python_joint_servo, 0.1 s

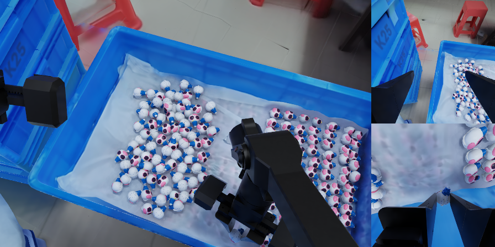R joints 18 105 68 -73 -9 40, 217 -132 50, -38 5 -93, -39 -91 12, 19. L joints 0 71 74 -44 0 0, 358 233 282, 75 1 -66, 1 -100 1, 86. Camera 161 -42 670, 39 7 -92, 17 -99 0
right.servo_j([0.306, 1.837, 1.190, -1.281, -0.160, 0.706])
right.gripper.move(0.019)
left.servo_j([0.008, 1.244, 1.299, -0.772, 0.002, -0.007])
left.gripper.move(0.086)

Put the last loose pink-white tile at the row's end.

right.servo_j([0.298, 1.851, 1.213, -1.289, -0.160, 0.702])
right.gripper.move(0.015)
